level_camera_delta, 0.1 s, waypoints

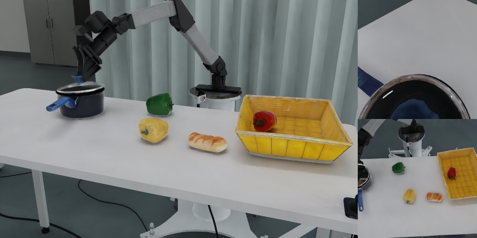R -349 314 1313, -65 61 -45, -51 9 86, 57. Camera 441, 0 34 94, 100 0 0

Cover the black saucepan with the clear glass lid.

R499500499499499501459
